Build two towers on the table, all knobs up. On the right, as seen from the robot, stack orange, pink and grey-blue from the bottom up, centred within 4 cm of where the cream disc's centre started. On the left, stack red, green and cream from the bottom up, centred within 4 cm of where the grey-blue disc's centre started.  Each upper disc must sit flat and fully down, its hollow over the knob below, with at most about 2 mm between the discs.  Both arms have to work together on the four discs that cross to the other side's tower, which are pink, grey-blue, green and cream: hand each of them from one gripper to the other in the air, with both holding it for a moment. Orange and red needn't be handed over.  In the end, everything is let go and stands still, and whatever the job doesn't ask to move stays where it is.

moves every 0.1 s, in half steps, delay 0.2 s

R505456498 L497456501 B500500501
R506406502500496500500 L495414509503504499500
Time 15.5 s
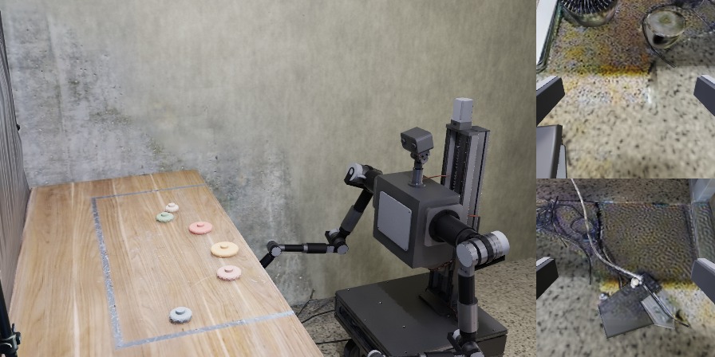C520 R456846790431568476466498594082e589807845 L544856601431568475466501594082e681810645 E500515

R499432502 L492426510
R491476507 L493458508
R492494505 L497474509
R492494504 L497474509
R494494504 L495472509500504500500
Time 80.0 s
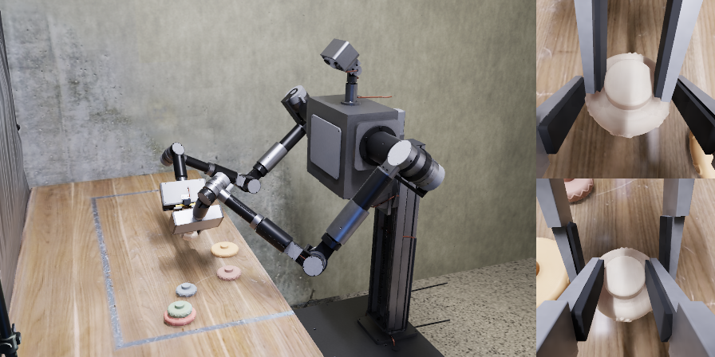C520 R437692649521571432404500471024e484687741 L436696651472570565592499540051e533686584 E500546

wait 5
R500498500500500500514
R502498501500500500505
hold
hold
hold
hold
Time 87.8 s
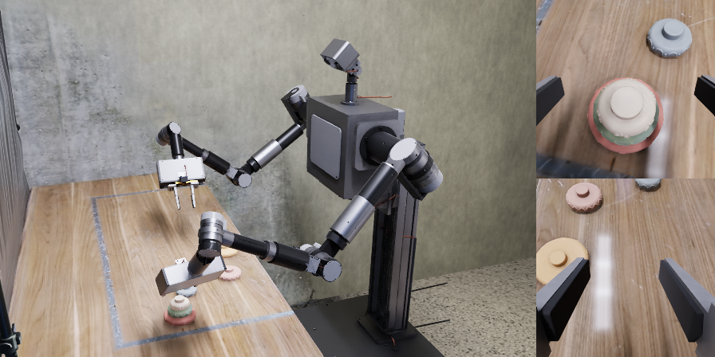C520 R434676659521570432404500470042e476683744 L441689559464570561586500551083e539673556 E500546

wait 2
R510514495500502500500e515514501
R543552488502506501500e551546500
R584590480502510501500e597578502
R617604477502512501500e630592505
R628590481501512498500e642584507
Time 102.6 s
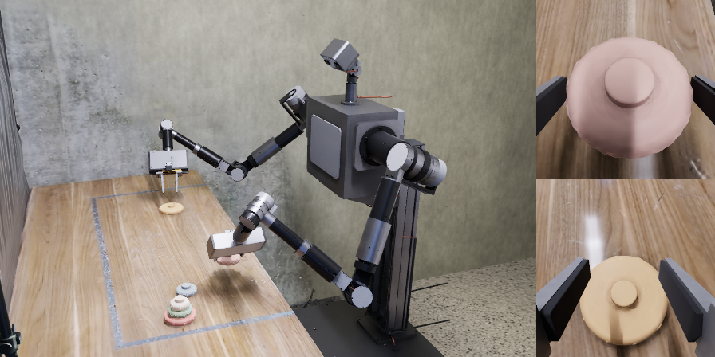C520 R406693737512571430402500482042e469691786 L470698615475571566594500535075e558695562 E500546

hold
L481500512500498500490e486500514
L433502544502494501490e451498548
L386500590504492499490e410492589
L365494629504494500490e389478617
L370486650500498500490e387464627
L399480640e407458613
L441480598497502501490e443468575
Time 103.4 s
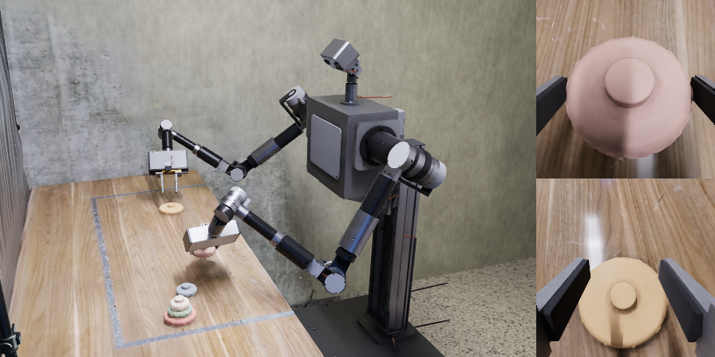C520 R405693737512571430402500482042e469691786 L443699638472570565591498541075e544693578 E500546

L477490540e478486532
L497496509
hold
hold
hold
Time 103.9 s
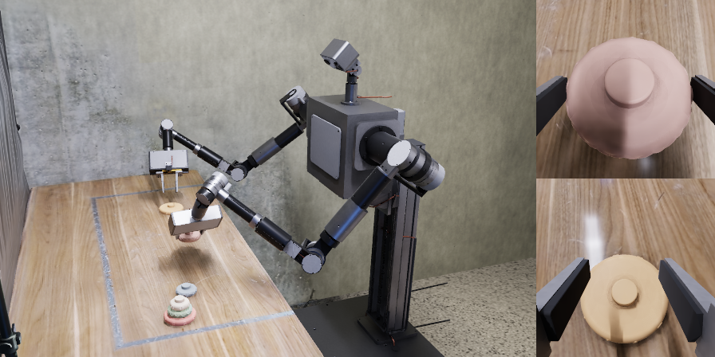C520 R406693737512571430402500483042e470691782 L435697651473571565592499540075e533688591 E500546

hold
R504502459e503500480
R519504358501496498500e509500427
R554500245499488496500e520494369
R596482175499484497500e532482335
R573482299500488500500e522486397
R589472313499488502500e528480406
R614462278499490504500e541474389
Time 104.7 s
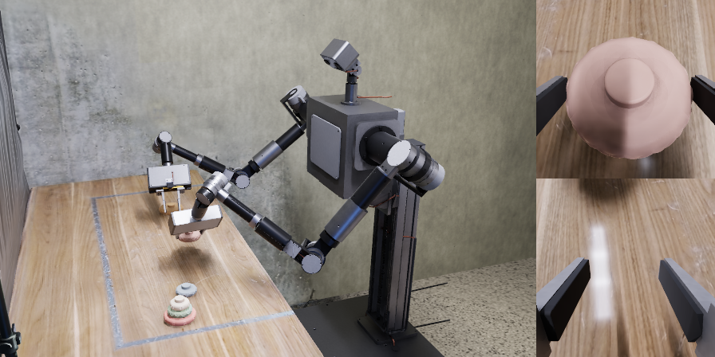C520 R420693683519570432403503475042e475690760 L436697650472571565592499540075e533688591 E500546

R609464323499488504500e537478411
R549482430e515488465
R509496486
hold
hold
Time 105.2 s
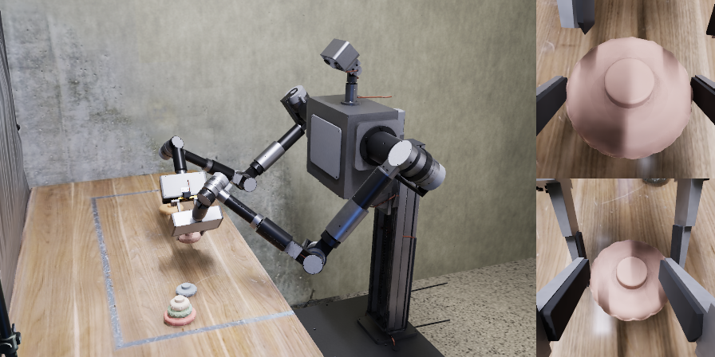C520 R437687651522570432405500470042e480686744 L436697650472571564591499540075e533688591 E500546

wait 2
R500502500
R499504497
R499506497
R499506497
R499506497e491502512
R499506497e490502516
R496508499
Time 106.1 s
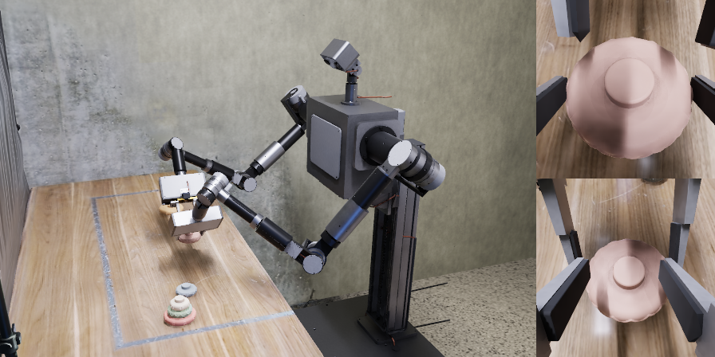C520 R437688651521570432405500470042e480686744 L436697650472571564591499540075e533688591 E500546

R499508497
R499506497
R499506497
R499506497
R500506496
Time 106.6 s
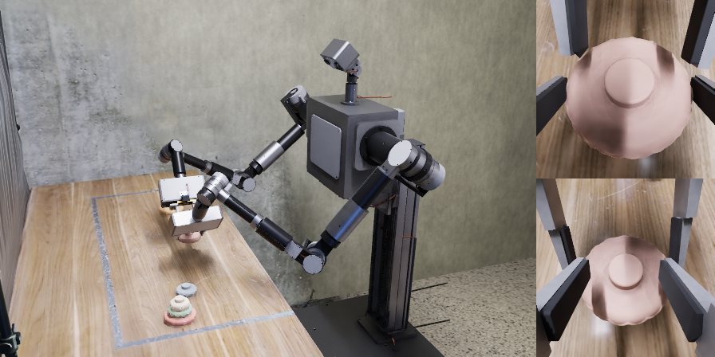C520 R436690650521570432404501471042e479687746 L436697650472571564591499540075e533688591 E500546

R499504497e491500512
R501504498e491502514
R500510500
R501508498
R501506496
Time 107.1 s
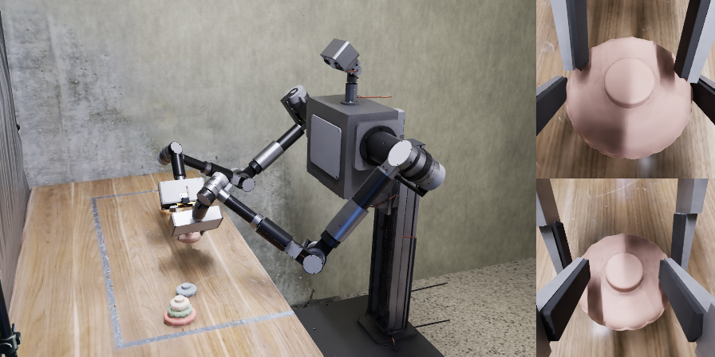C520 R436692649521570432404500470042e478687747 L436697650472571564591499540075e533688591 E500546

R501506496
hold
hold
hold
hold
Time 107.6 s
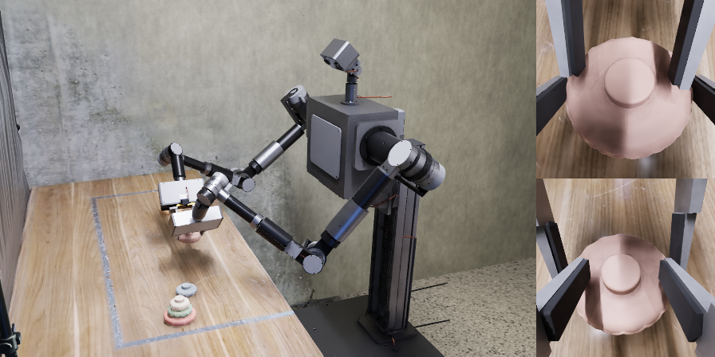C520 R436692649521570432404500471042e479687747 L436697650472571564591499540075e533688591 E500546

hold
R501502498
R503504497
R503504499
R503504497
R503504497
R503502497
R501502498500500500460
R500500500500500500460e495500509
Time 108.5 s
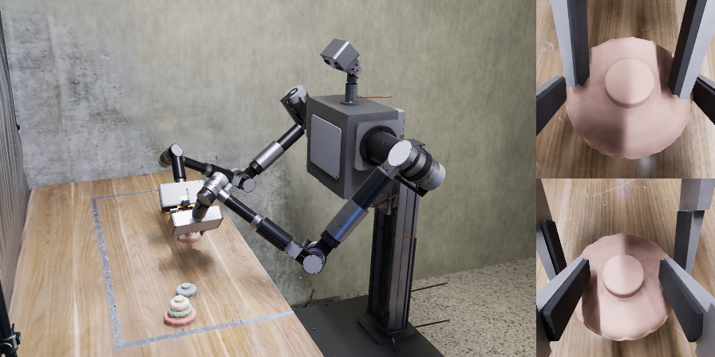C520 R436693648521570432404500471042e479688747 L436697650472571564591499540075e533688591 E500546

R500500500500500500476e493500508
R500502500502500501477
R500500500500500500477
hold
hold
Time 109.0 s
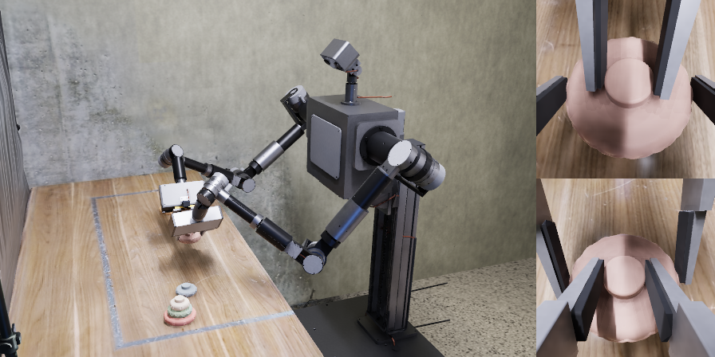C520 R437694648521570432404500471024e479688748 L436697650472571564591499540075e533688591 E500546

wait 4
L500500500500500500514
L498498499500500500509
L500498500500500500506
hold
hold
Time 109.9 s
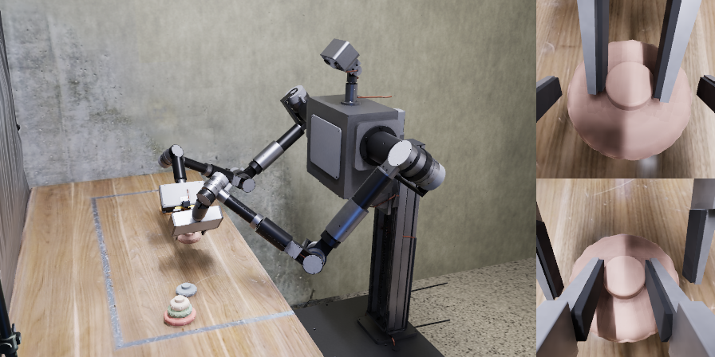C520 R437694648521570432404500471024e479688748 L436697650472571565591499540085e533688590 E500546

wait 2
L505472487
L511446476
L517428453499500502460
L525422437499500502460e495470438
L513452458499498502483e498478452
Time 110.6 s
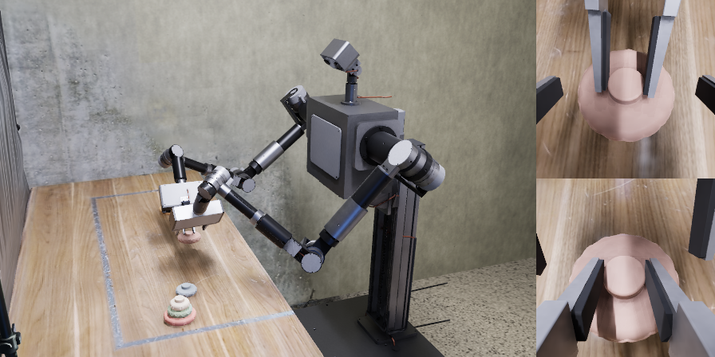C520 R437694648521570432404500471024e479688748 L438688646473571565592499540060e532685588 E500546

L502488484499500502495
hold
hold
hold
hold
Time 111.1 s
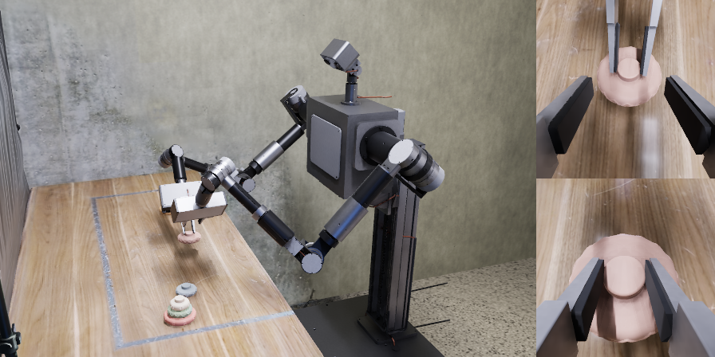C520 R437694648521570432404500471024e477689752 L440681640471571565592500540044e531682581 E500546

R479504535e494504517
R425518628501506498490e478516565
R374526739502514494490e464526621
R360524821501516496490e462524661
R418512704500512500490e479514603
R440500702499512502490e488508602
R452490744499508504490e490502622
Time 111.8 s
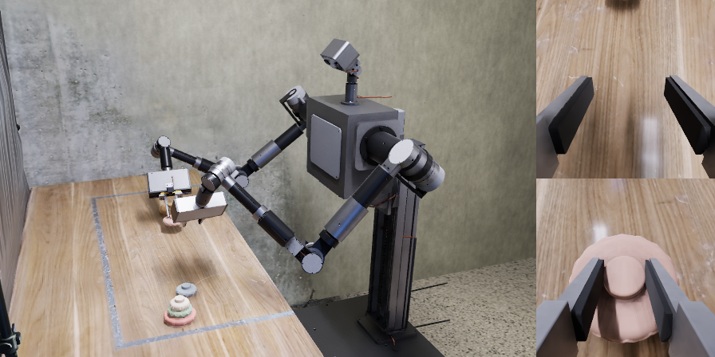C520 R413699701517570431402503479024e472692774 L439681641472571565592500540044e531682581 E500546

R461488701501510504490e493498602
R487494581e499498542
R496498516
hold
hold
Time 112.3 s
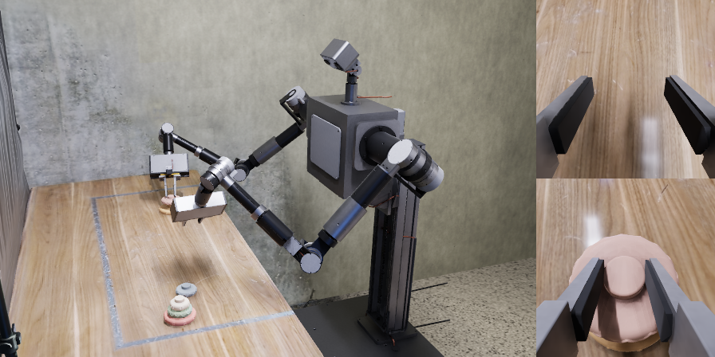C520 R406697736512571430401501484024e471693792 L440681641472570565592500539044e531682582 E500546

hold
R500502500
R499504504
R499504504
R499506504
R500506506
R500506506
R499506504
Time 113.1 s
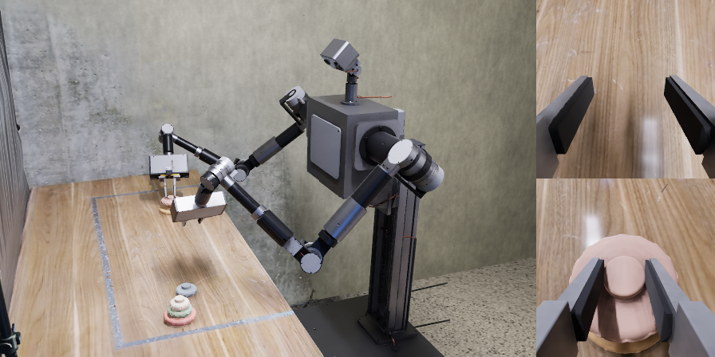C520 R406698737512571430401500483024e471693793 L440681641472570565592500540044e531682582 E500546

R499504504
R499506502
R500508500
R500508500
R500506500
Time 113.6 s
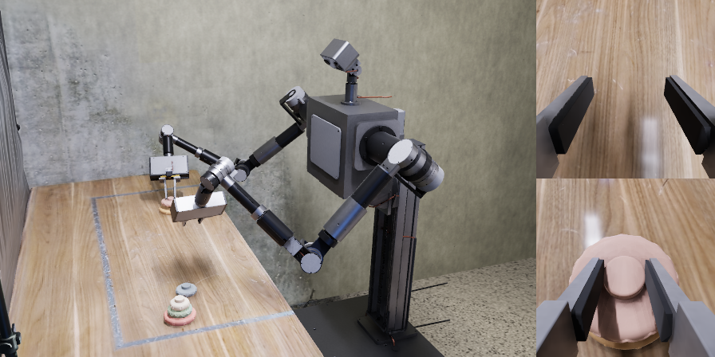C520 R406700737512571430401500483024e471693793 L440681641472570565592500540044e531682582 E500546

R500506500
R500506500
R500508500
R500506500
R499504502
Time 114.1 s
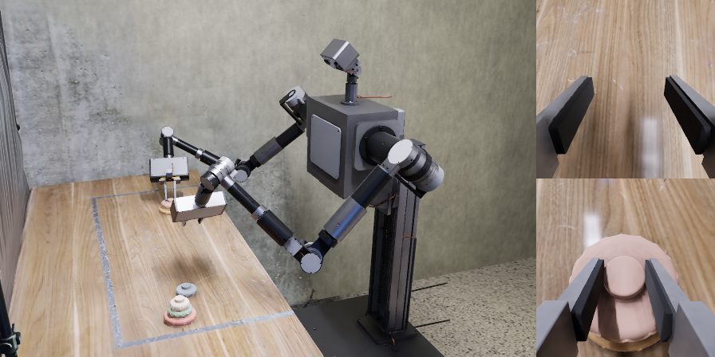C520 R406701737512571430401500483024e472694794 L440681641472570565592500540044e531682582 E500546

R499506502
R500508500
R500504500
R500504500
R500508500
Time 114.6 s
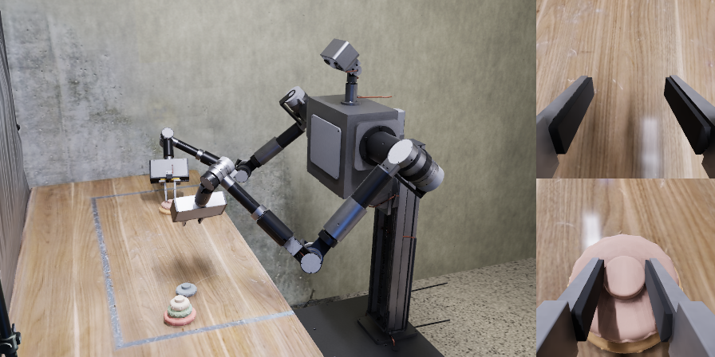C520 R406703737512570430401500483024e473695794 L440681641472570565592500540044e531682582 E500546

R502510501
R500500500
R500500500
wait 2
R500498500500500500514
R500494500500500500514
R497496501500502500508
hold
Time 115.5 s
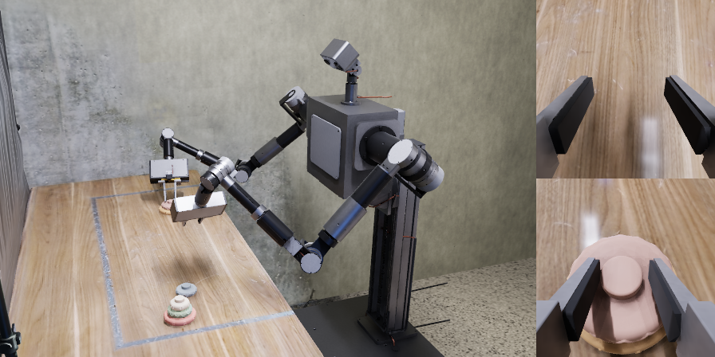C520 R405702737511570429401499484039e473695794 L440681641472570565592500540044e531682582 E500546

R500480500
R500460500
R500444500500500500540
R498430499500500500540
R498456499500500500517
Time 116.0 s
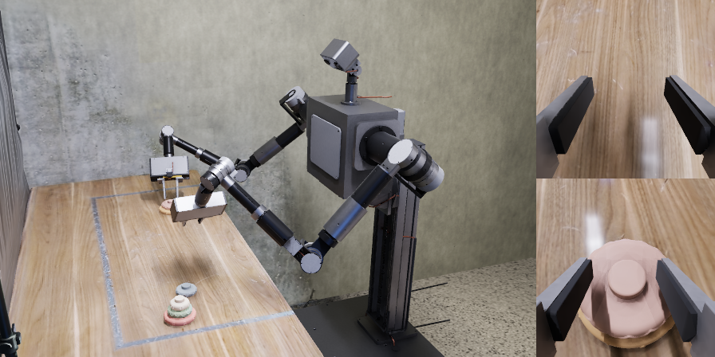C520 R406699738513571430401501483050e471693793 L440681641472570565592500540044e531682582 E500546

R497488501
hold
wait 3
L496512469501498498500e508502490
L490544392501492498500e527514465
L493578308501486498500e552524438
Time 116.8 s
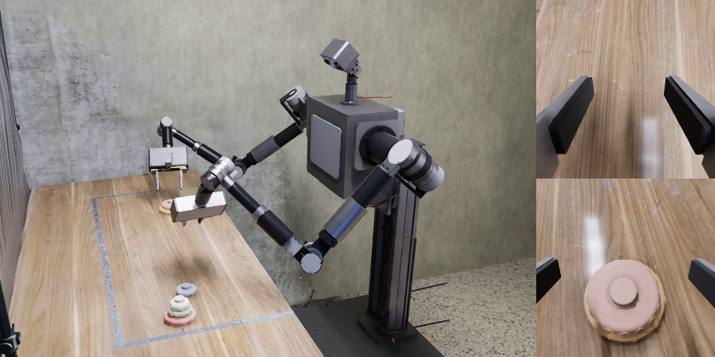C520 R406690737512570430401500483079e468690792 L440682640472570565592500540044e532683580 E500546

L509592265501482498500e567526426
L523580279500482500500e564520434
L524552351500488500500e544512456
L514520439e518504481
L502504488
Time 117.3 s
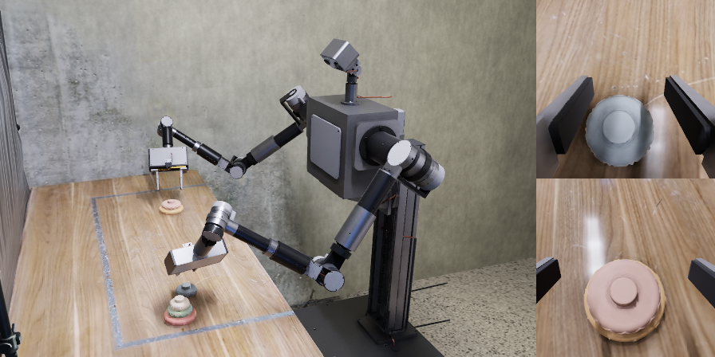C520 R406690737512570430401500483079e468690792 L442701589464571561586500551044e544688567 E500546

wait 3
L499500502
L499502504
L499504504
L498504506
L498504506
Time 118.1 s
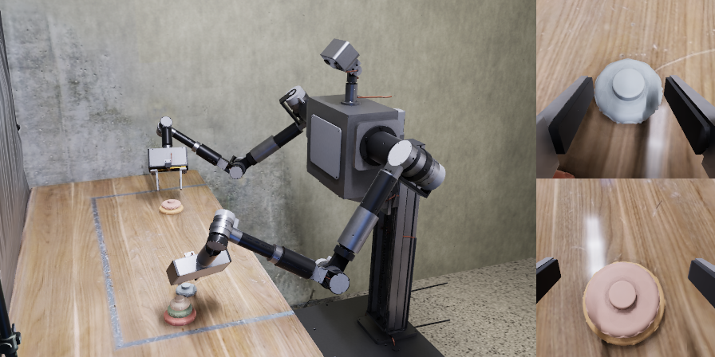C520 R405690737513570430402500483079e467690791 L443702587464571561586500551044e546688565 E500546

L498504506
L499504504
L499504504
L498506506
L498506506
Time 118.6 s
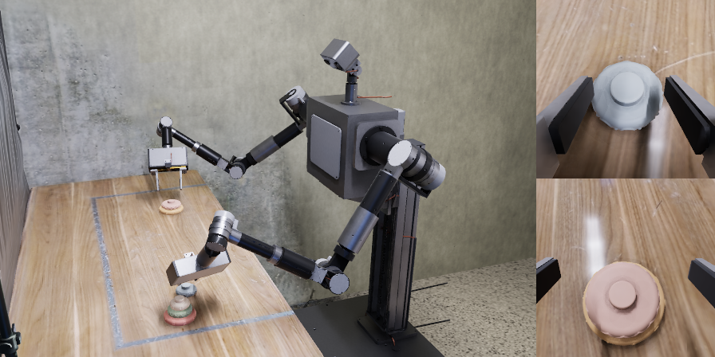C520 R405690737513570430402500483079e467690791 L442703589464571561586499551044e546689566 E500546

L498504506
L499504504
L499504504
L499506504
L499506504
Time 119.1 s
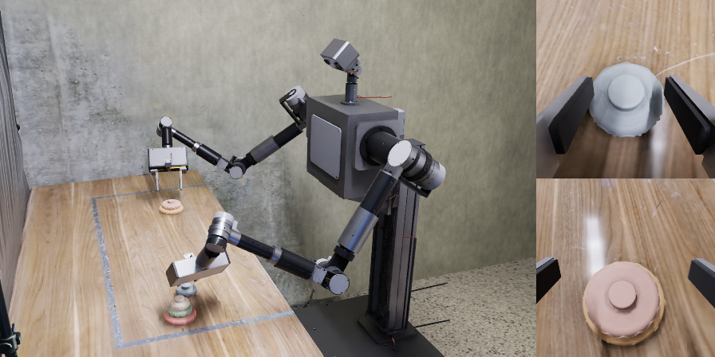C520 R405690737513570430402500483079e467690791 L442704590464571561586499551044e546689567 E500546

L499506504
L499506504
L499504502
hold
hold
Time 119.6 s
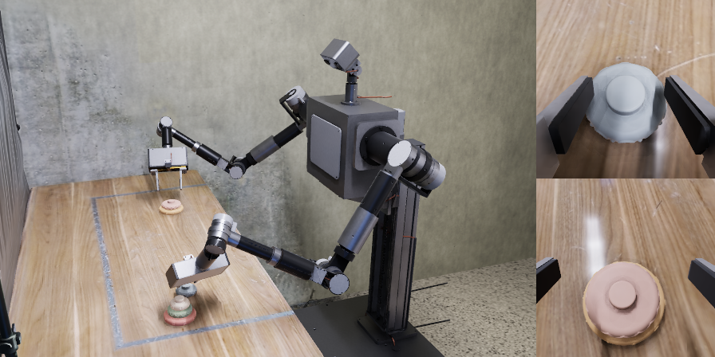C520 R405690737513570430402500483079e467690791 L442706591464571561586499551044e546690567 E500546

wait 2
L497504501
L494508500
L496504499500500500460
L500500500500500500460
L500500500498500499476
L500500500500500500477
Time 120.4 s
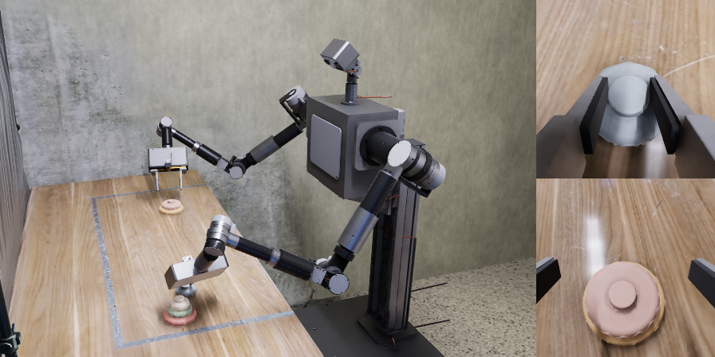C520 R405690737513570430402500483079e467690791 L441707591463570561586500551024e546690568 E500546

L500500500500500500477
hold
L500484500
L500468500
L500440500
L498418499
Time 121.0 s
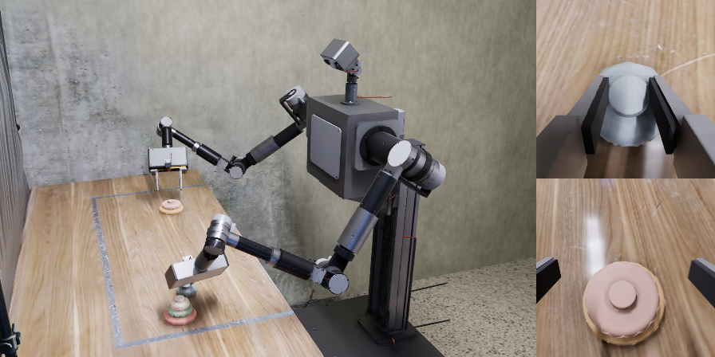C520 R405690737513570430402500483079e467690791 L441705591464571561586499551024e545689567 E500546

L498448499
L498484499
hold
hold
hold
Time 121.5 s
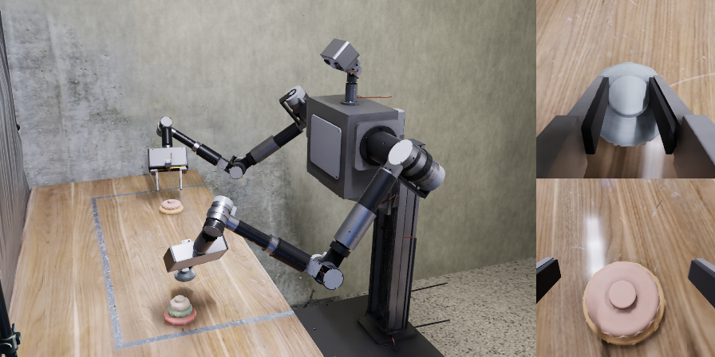C520 R405690737513570430402500483079e467690791 L441694591464571561586500551024e541686570 E500546

L493504536501502498490e491502518
L479512622500508496490e473510562
L470510719501514498490e457514612
L475494770502516501490e453512640
L489476756501516503490e459502634
L500470675500512504490e474496593
L503484573501506503490e490496539
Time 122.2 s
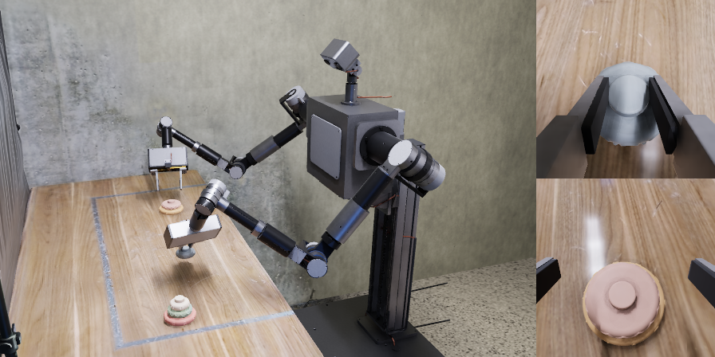C520 R405690737512570430402500483079e467690791 L435695642471572564591499542024e534688588 E500546

L501496515
hold
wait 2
R505504462e501502479
R520514363501494498500e508504426
R552516249501488496500e517500366
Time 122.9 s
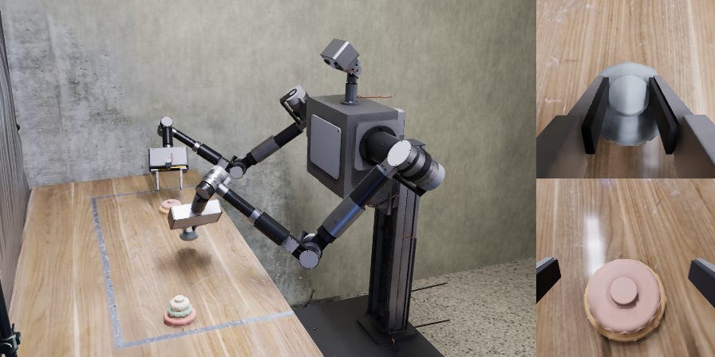C520 R406690736512570430401500483079e468690789 L435693652472571565592500539024e531687598 E500546

R594504179501486496500e532494329
R571496302500488500500e523494394
R589486313499488502500e532488401
R613478282499490504500e542482386
R606476326498488506500e538484407
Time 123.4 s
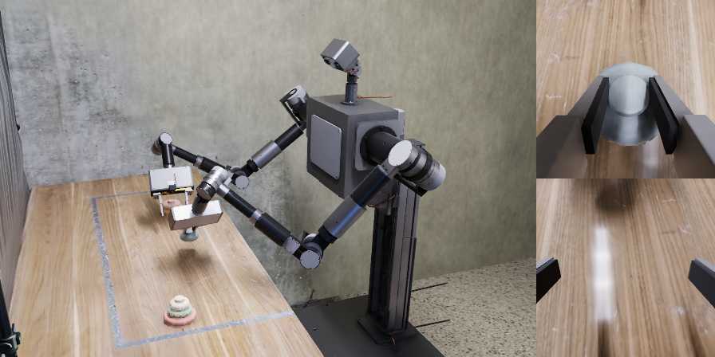C520 R421693680519571432403503476079e473690762 L435693651472571565592500540024e532687597 E500546

R549486430499494502500e518492462
R511496487
hold
hold
hold
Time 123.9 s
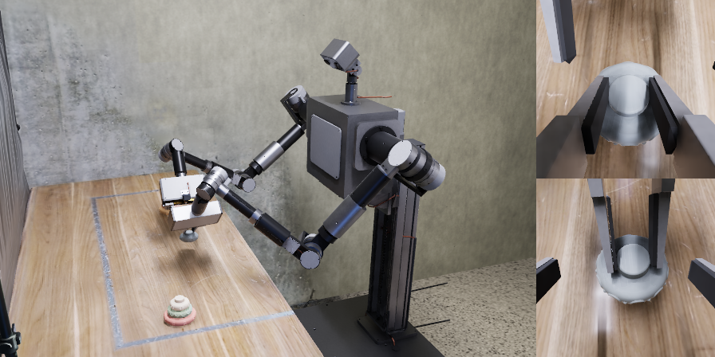C520 R437690653521570432405500470079e479687747 L435693650472571564591500540024e532687597 E500546

R500504494
R498510489
R498512489
R499510491
R501508492
R500506494
R500508494e494502511
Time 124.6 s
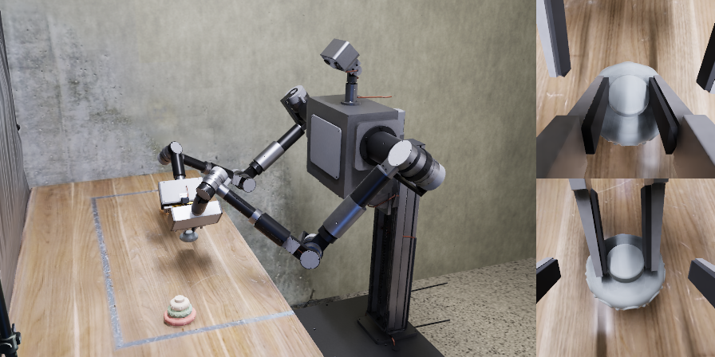C520 R436692651521570432404501471079e479687747 L435693650472571564592500540024e532687597 E500546

R501508496e495504513
R500510500
R501508496
R501506496
R501506496
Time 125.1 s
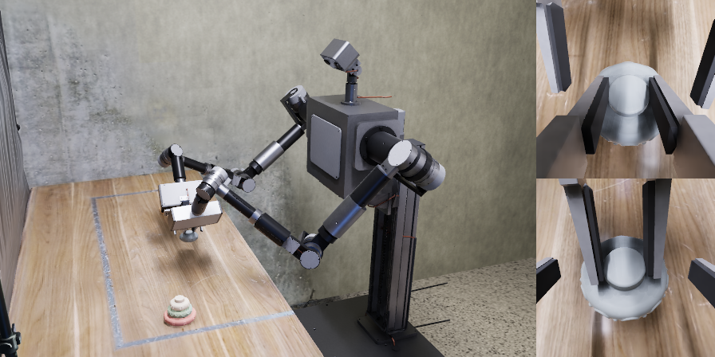C520 R436694649521571432404500471079e479688748 L435693651472571564592500540024e532687597 E500546

R501506498
R501506498
R501506498
R501506496e496502511
R501504496e493502512
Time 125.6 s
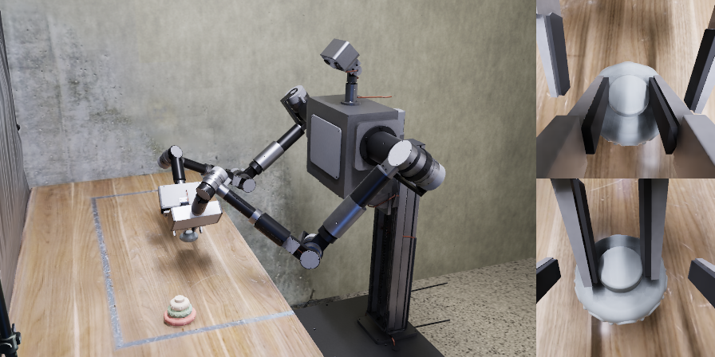C520 R436695649521570432404500471079e479688748 L435693651472571564592500540024e532687597 E500546

R500506500
R500506500
R500506500
R500504500500500500460
R500500500500500500460
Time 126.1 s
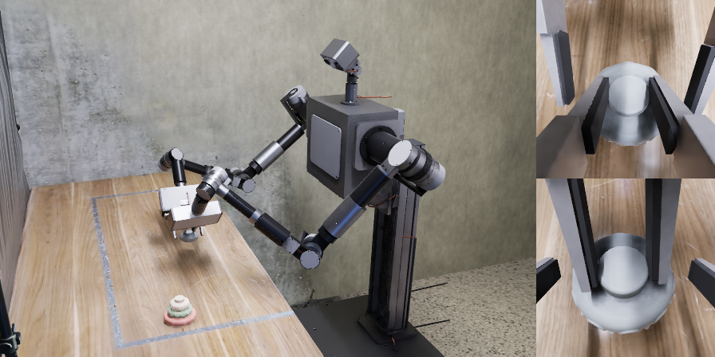C520 R436697648521571432404500471079e479688749 L435693651472571565592500540024e532687597 E500546

R500498500500500500460
R500500500500500500460
R500500500500500500460
hold
hold
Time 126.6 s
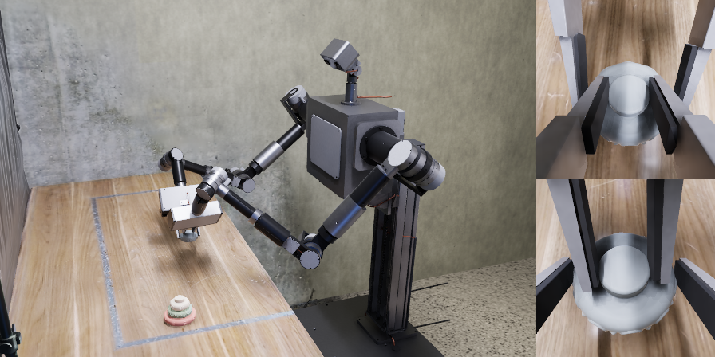C520 R436697648521570432404500471060e479688749 L435693650472571565592500540024e532687597 E500546

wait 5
L500498500500500500514
L500498500500500500514
L500500500500500500508
hold
hold
hold
L505472487
L512444474
L519428454500500500532e486470439
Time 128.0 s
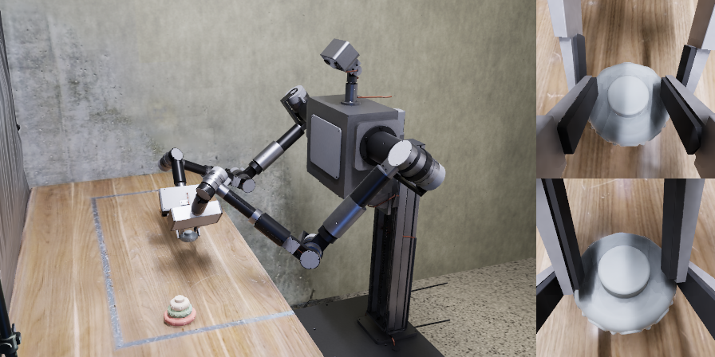C520 R437697648521570432404501470060e479688749 L436691650472571565592499540038e531686595 E500546

L523422436499500502532e490466422
L513456454497498501509
L500486487
hold
hold
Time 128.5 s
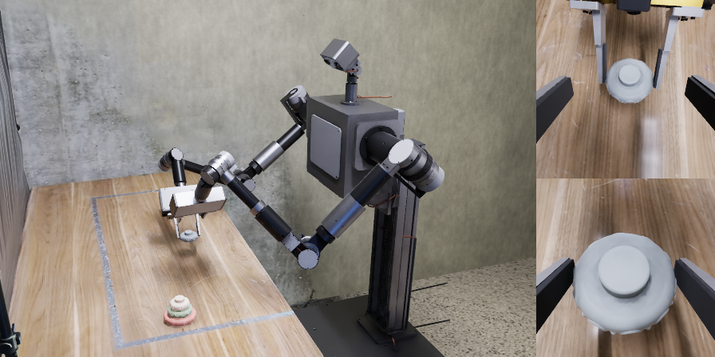C520 R436697648521570432404500471060e478689750 L439677640471571564591500541071e529681586 E500546

hold
R477502534500502500490e494504517
R425510628499506497490e479514563
R376512740500512496490e463522618
R363506820501516496490e460518656
R420500701501512498490e477508598
R442490698499512502490e485504599
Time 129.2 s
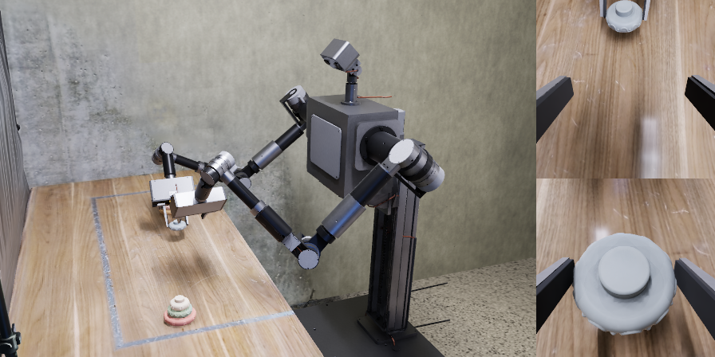C520 R416699692519570432403503476060e474691767 L439677640471571564591500541071e529681586 E500546

R454478745501508504490e488502621
R462480701501510504490e491496599
R488490579e500498540
R499498515
hold
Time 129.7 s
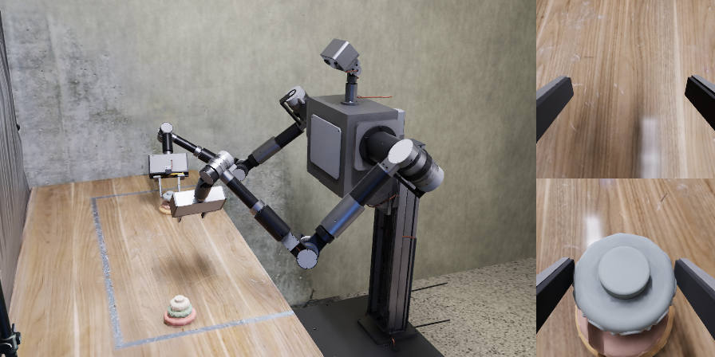C520 R406696735512571430401501483060e470692791 L439677641472571565592500540071e528681587 E500546

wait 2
R499502502
R499504504
R499504504
R498504506
R498506506
R498506506
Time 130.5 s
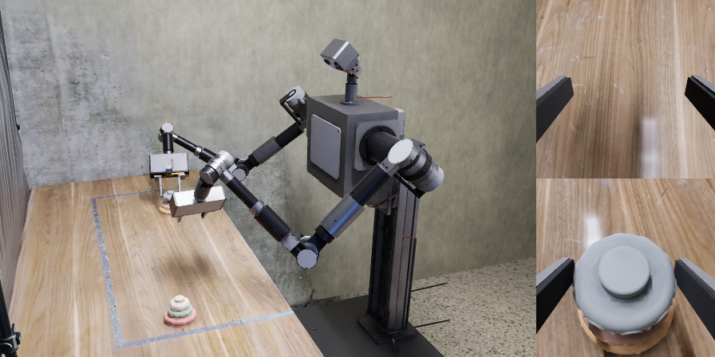C520 R406697736512571430401500483060e470693793 L439677641472571565592500540071e528681587 E500546

R499506504
R499504504
R499504502
R500506500
R500506500
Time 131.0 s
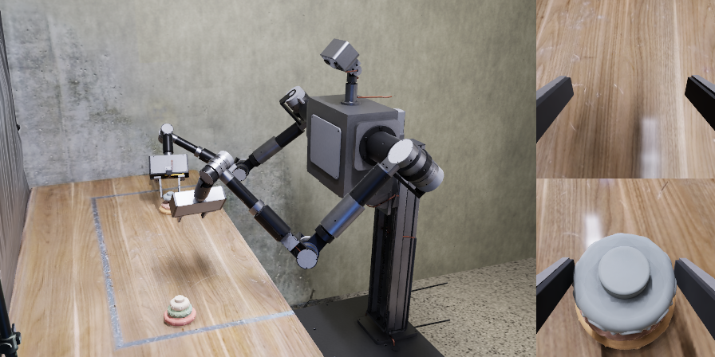C520 R406698737512571430401500483060e471693793 L439677641472571565592500540071e528681587 E500546

R500506500
R500506500
R500506500
R500508500
R500504500
